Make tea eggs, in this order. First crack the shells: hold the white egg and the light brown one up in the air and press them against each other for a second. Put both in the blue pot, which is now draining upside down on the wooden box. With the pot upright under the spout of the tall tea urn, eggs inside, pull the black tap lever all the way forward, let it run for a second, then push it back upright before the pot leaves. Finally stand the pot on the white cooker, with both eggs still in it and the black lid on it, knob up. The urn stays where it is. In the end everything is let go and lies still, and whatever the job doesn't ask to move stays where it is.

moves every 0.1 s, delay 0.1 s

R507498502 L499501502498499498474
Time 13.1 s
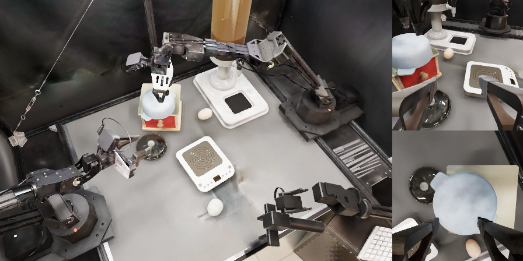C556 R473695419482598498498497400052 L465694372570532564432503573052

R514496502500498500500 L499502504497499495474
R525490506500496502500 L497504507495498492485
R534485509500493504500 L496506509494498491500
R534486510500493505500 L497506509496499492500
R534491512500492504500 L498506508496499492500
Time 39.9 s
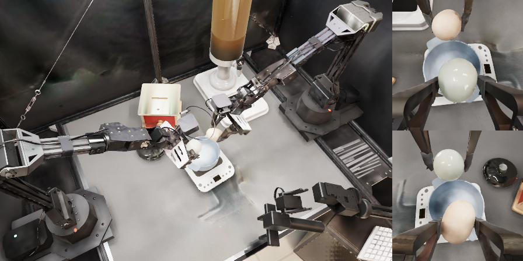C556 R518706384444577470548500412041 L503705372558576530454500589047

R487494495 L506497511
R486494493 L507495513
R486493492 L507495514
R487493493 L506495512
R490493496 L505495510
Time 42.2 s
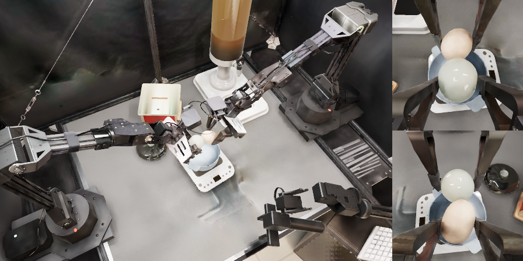C556 R514705382443576469547500412041 L504704376558576530453501588047

R499498500 L502498500
R499498500 L502498500
R499498499 L502499500
R501498500 L498498498
R502498501 L493498496
R505497503 L480497490
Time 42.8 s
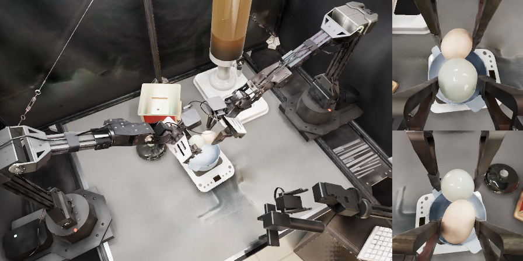C556 R514705382443576469547500412041 L504704376558576530453501588047

R509499505501499500490 L467497485
R508503505503496497490 L459498483
R506507504506493494490 L456499482
R503507503506493493490 L458501483
R498508502508491491490 L457502483499502503490
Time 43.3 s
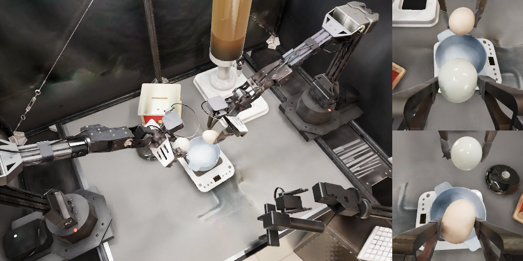C556 R515704382447579469553502415041 L490700371560574531453500588047

R496509501510488489490 L457502483499504504490
R497508502507491491490 L469504487498503504490
R497508502508491490490 L479506490497506507490
R496509501510488489490 L484509490497512511490
R494509501512485487490 L487507492498515513490
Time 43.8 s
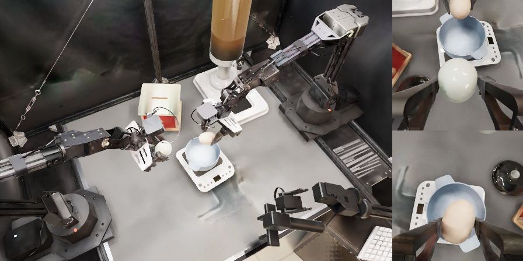C556 R512707381463589473567505426041 L478700367556579526463496593047

R494509501512485486490 L491504494498516513490
R493508502512485487490 L493504494498516514490
R494507502512485487490 L494503494498516514490
R495508501512485487490 L493504494498517514490
R494508501512485487490 L492504495498517514490
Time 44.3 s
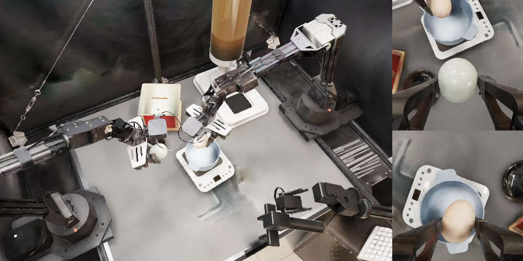C556 R507710381485597483583503444041 L475700365545588512489492599047

R497515501510488490490 L492504495498517515490
R500521500507491492490 L492503495498517515490
R503529499504494495490 L492503494498517515490
R504533499502496497490 L493503494498518514490
R505530498 L493503493498518514490
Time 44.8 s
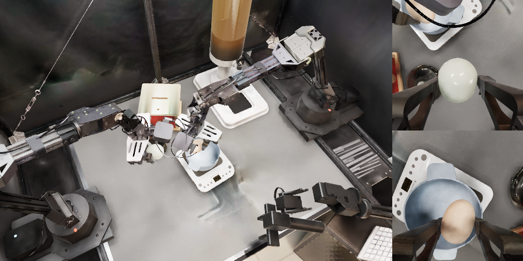C556 R504720381495600491589500454041 L472700365528596502516493598047

R508528500 L493503492498518514490
R509520500 L493503492499518514490
R509514501 L493503492499517514490
R508507501500499498514 L495502494499513511490
R509504501500499498505 L496502494499510508490
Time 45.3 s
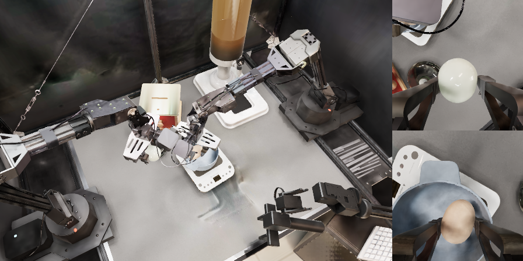C556 R504728381495600491589501454041 L470700364512599498539498592047

R509503501 L497502495499506505490
R509502501 L498502494498503503490
R508493501 L499503494498502502490
R508485501 L500503494
R508470502 L499503495
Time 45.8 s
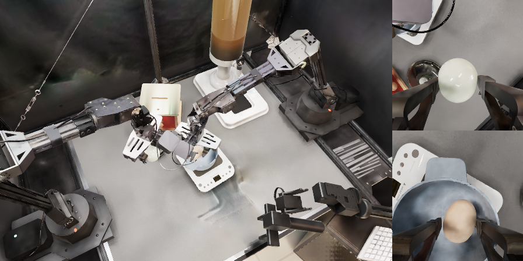C556 R506728382497600492589499454045 L469700364507600497544500590047

R506456502499500502500 L499502495
R504454501498500503500 L499502496
R511458507496502505500 L499502497
R519461513495504506500 L499501498
R521465516494505506500 L499501499
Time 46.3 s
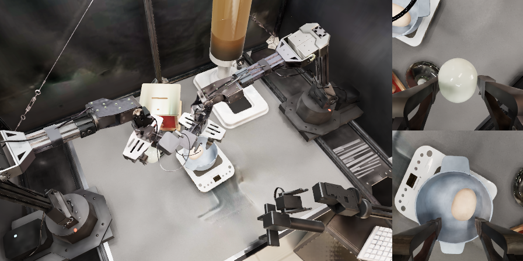C556 R509714383493599489589501454045 L469700363506600496545501589047

R525473520494506506500
R529478524493507507500
R532480527492508508500
R532483528492507508500
R532487530492507507500
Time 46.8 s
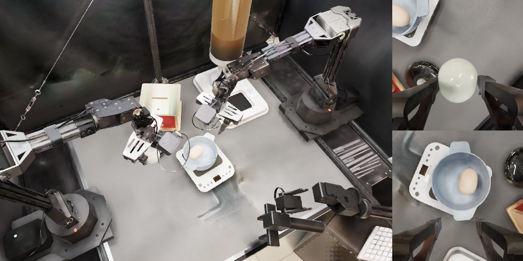C556 R520703393480596480583506445045 L469700363506600496545501589047

R532489530492507507500
R522494520495505504500
R522496519495505504500
R527496522494505505500
R531493528493507506500
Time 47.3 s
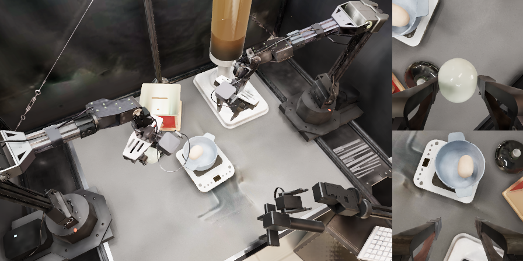C556 R530698402468591472578509438045 L469700363506600495545501589047

R522497521495505503500
R522498519495505503491 L504501501
R527498521494505504491 L508502502
R530496527492507506495 L512501504
R521500519494505503500 L511498504
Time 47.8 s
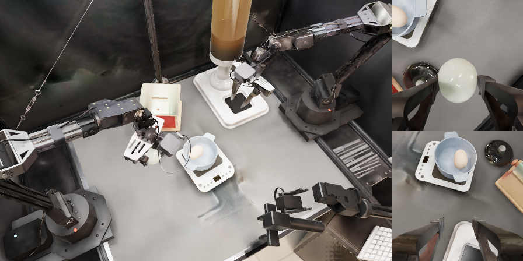C556 R540694413456584468572511431037 L470702363504600494546503589047

R522500518493506502500 L519498507
R526499519493505503500 L528499510
R530497527492507504500 L534500511
R521501518493505502500 L524499509
R522501516492505502500 L526499509
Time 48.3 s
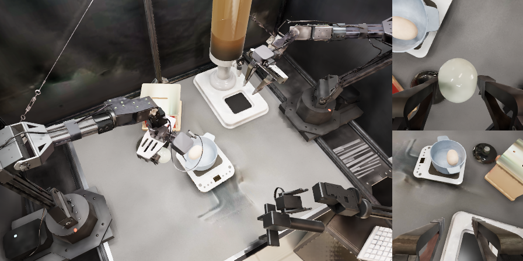C556 R548690422446577466565512425037 L478703365504600494546503589047

R525499518491505503500 L531499511
R529497526490507504500 L537500512
R520500517492506502500 L527498509
R519499515491505503500 L528498509
R521497517489504505500 L534498512
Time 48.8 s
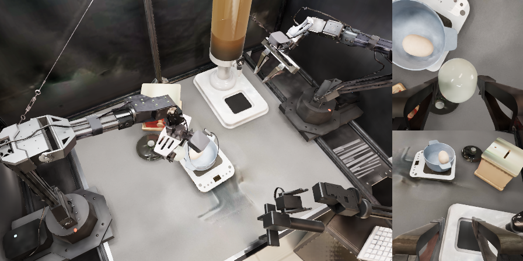C556 R558687432437569464559512420037 L490705369504600494546503589047

R523497525488507505500 L537499512
R510498528487508507500 L539500512
R497500529486507508500 L541501512
R492502524486505507500 L535499510
R487503522488505506500 L526501508
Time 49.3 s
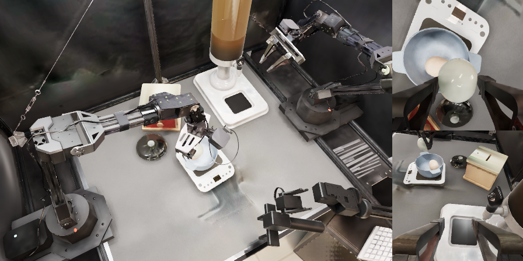C556 R562685444427558464549508413037 L504709373504600494546503589047

R484503519490504506500 L520501507
R483503518492503505500 L517501507
R485502515493503505500 L515499506502499498490
R487501511494502504500 L513497505502499497490
R490501508494501503500 L511495504502499497490
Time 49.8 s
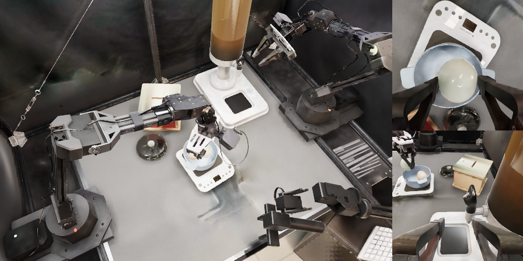C556 R556686453420549464542503409037 L510713374503600494546504589047

R491501506495500503500 L509494505502499497490
R492501505496500503500 L508495504502499497490
R493501504496500502500 L508495504502499497490
R493501504496500502500 L507495504502499498490
R492501504495500502500 L507495504501499497490
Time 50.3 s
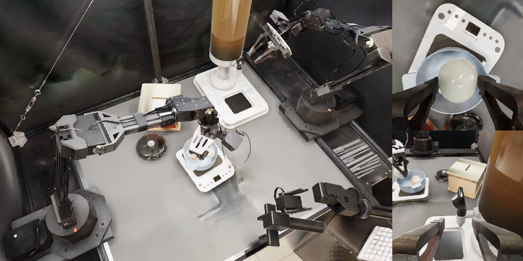C556 R553686456418545464541502409037 L512715375503600494546504589047

R494501503496500502500 L506494503501499497490
R496500501497500502500 L506492503502499497490
R498500498497499501500 L505492504502499498490
R499501498497499501500 L504491504502499497490
R499501498497499500500 L504491504502499497490
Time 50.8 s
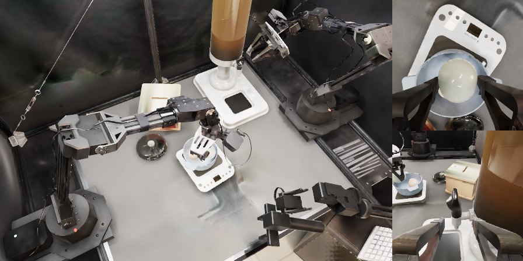C556 R552686457417544465540501408037 L512716375503600494546504589047

R499501498497499500500 L504490504502499497490
R499500498 L503491503
L502491502
L501492502
L501494501
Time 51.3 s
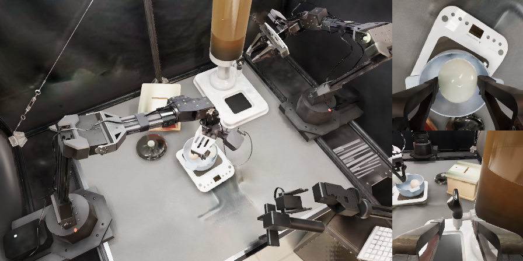C556 R551686457418543463541499409037 L513715375505600495545502589047

L501496500
hold
hold
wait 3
L498507502
L497513503500499501490
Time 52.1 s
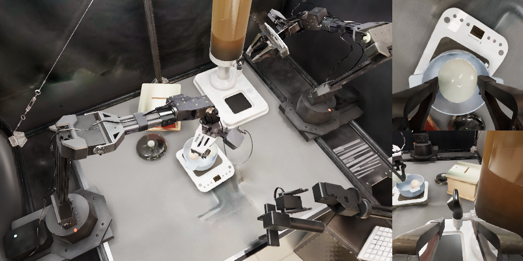C556 R551686457418543463541499409037 L514714376506600496545501589047

L495525504
L494535503
L493538502498499502490
L493537501498499503490
L493531500498499503490
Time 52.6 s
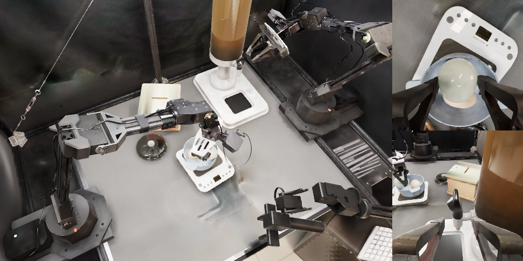C556 R551686457418543463541499409037 L514721377508600498544499590047

L493527499498500503490
L494520499498500503514
L494516499498500503507
L494514499498500503505
L494514499498500503500
